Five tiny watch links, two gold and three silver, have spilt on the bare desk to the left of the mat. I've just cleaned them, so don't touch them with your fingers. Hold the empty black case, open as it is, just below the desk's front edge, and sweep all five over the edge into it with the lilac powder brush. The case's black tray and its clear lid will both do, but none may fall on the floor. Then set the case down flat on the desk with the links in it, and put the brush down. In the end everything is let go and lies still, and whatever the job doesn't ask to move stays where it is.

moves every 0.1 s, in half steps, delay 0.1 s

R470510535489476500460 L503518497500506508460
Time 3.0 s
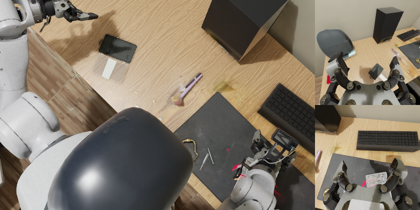C580 R594785269547559566581501442121e516777174 L455746371588527539540499409121e397767279

R438522571477450500460 L506536497500512514460
R431520581473442495460 L507544496500514517460e452474508
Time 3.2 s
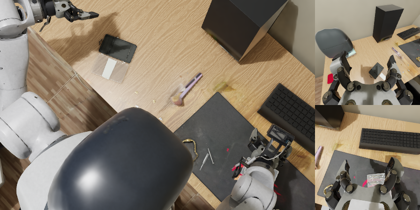C580 R589787273538563568588499452100e519777175 L455748371588530536538501407098e395766280

R437518575472444494460 L506546494498514518460e443468508
R440516570472444491472 L504552493498514521460
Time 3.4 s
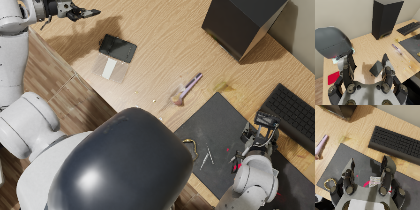C580 R581790281524570567596494472071e527777179 L456752371588534532533503406070e391764281

R444514566472444488487e591474548 L506548494498512518475
R447516560471444484500e591466548 L507546493500514517491e464472515
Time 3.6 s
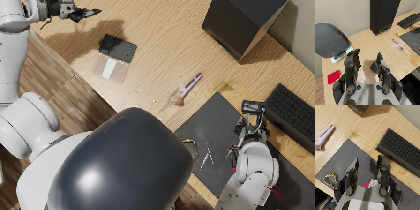C580 R574792288512576564599490494052e534775184 L457757370587541528528505404043e388762282

R454516550471444478500 L506546494500514517500e462468518
R454514547473446476500 L504550493497514520500
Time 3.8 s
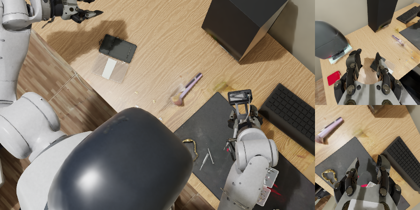C580 R569794294504582557597484516051e543772190 L458761370586545524523507403038e385759284

R453512549476448476500e560456562 L506548494498514518500
R450510546476448476500e560450562 L506546494500514520500
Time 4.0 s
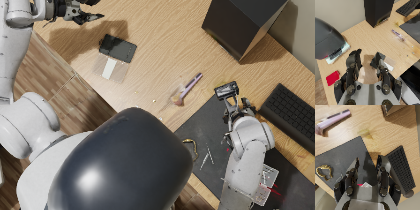C580 R563796298501587549591479537051e548769196 L458765369584551519518508402038e382756286

R464512538475446469500 L503550492498514521500
R464510535478446466500 L504548493498514518500e464450532
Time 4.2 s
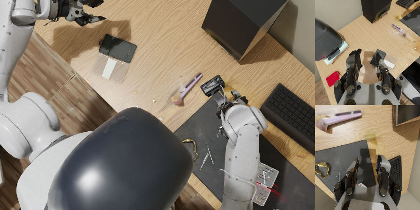C580 R559798302501591541579475555051e554764202 L459770369581557515513509401038e378752289

R457508536482448467500e537444561 L504548493498514518500e470450535
R464508532484448466500 L503550492500514520500
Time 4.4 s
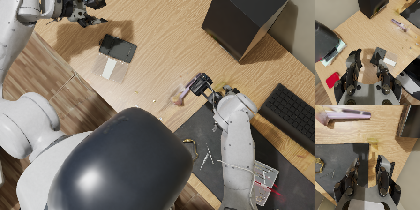C580 R554799306504594534564471572051e557759208 L460774368578561511507509401038e375747293

R467508529484448463500 L504548493500514520500
R463508528488450462500 L507544496500514517500e490460541
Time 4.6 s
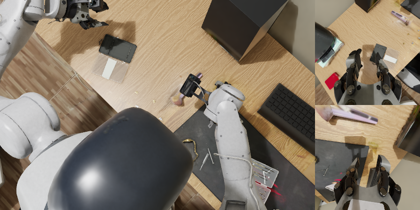C580 R551800309510595530545469584051e559755214 L460780367574567507501509400038e373744296

R463506528491448462500e506458550 L507542496500514517500e492456544
R464508524491448462500e518444547 L502548493500514520500
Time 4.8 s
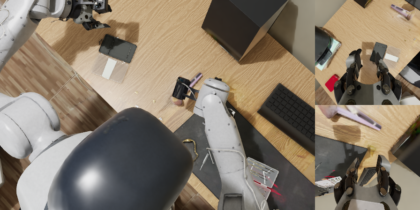C580 R547801311517594528524468592051e559751219 L461783367570571504496510401038e373740300

R474504522494448459500 L503546494498514518500
R471506522496448459500 L507542496500514517500e505458548
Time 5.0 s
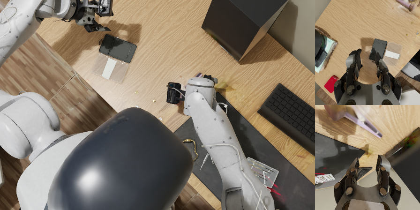C580 R544802314524592529502469595051e560746224 L461789366565576500490509401038e373737304

R471506519498446458500 L506542497501514518500e505448551
R469504519498444463500e506412550 L503546494500516520500
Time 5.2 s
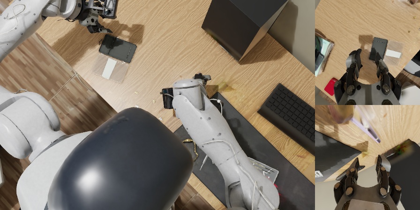C580 R541803316532589534480471594051e562739228 L462793366561579497485508401038e373734309

R467506518496442467500e499412548 L504544496498514518500
R471506517485444484500 L506542497500514517500e523472544
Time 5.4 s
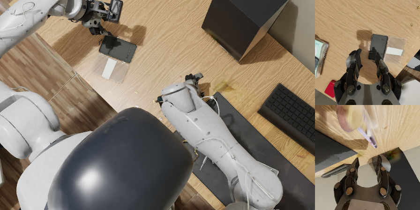C580 R536805318534585540458476587051e562730233 L462798365555583494479507402038e375730313

R464512512470448501500 L507542499501514518500e525476543
R483502517462466512500e460394556 L503542497501514518500
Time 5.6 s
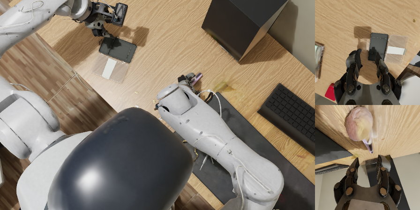C580 R531807318527588539441483579051e561721238 L463802365549587491474505404038e378729317

R487504510452478522500e436404560 L507540499501514516500
R491500514449484528500e410426565 L510540499501512516500
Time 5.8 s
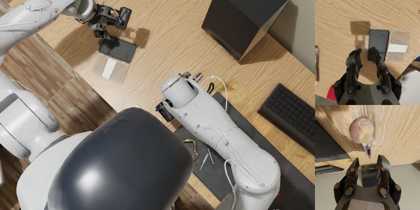C580 R529808319517595528434490574051e557713243 L463806365543590489469503405038e381729320

R490502510442486532500e383466569 L511540497500512517500e536494534
R497496511459490521500e409486550 L507522499500508511500e522488526
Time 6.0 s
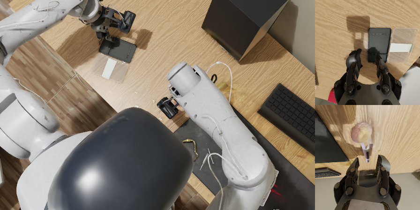C580 R527810319507599514431494572051e551708247 L464811364537592487464501407038e384731322

R501488510476494510500e439496532 L501504504
R504488513493496501500e472498514
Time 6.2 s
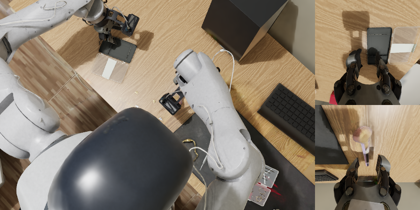C580 R527810319500600502430499571051e544707251 L464813364533593487462500407038e386730324

R501496507
hold
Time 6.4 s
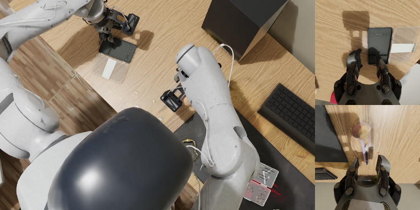C580 R527809320499600500429500570051e542706252 L464813364533593487462500407038e386730325

hold
hold
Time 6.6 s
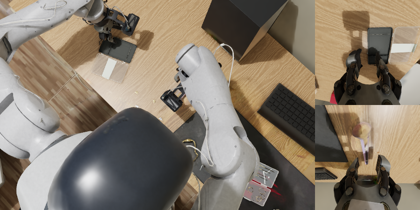C580 R527809320499600500429500570051e542706252 L464813364533593487462500407038e386730325

R504512499501498499494 L507516496
R509524497500498500494 L517532492500498500500
R510530493 L517532489
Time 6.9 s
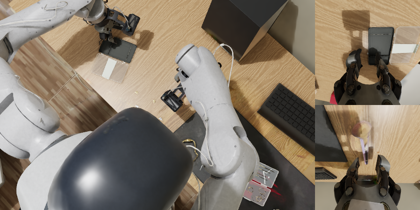C580 R528810320500600501428499569048e541707252 L465815364533594487463501407038e387731324

R510528496499498499500 L509524494e508496509
R506524497 L504516499e504484513
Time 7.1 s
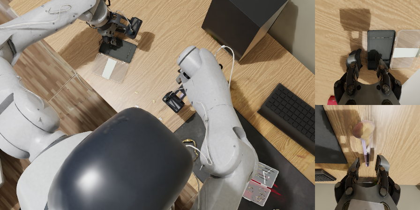C580 R529813320500600500428500569046e541709252 L467818363534593487463500407038e388733324

R501522499 L497514503
R499520499 L499508501
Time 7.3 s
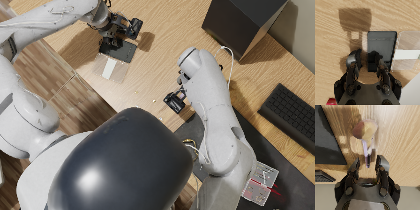C580 R529815320500600500427500569046e541711253 L467819363534593487463500407038e389732326

R499520499 L497508500
R499512499 L497506497e500488506
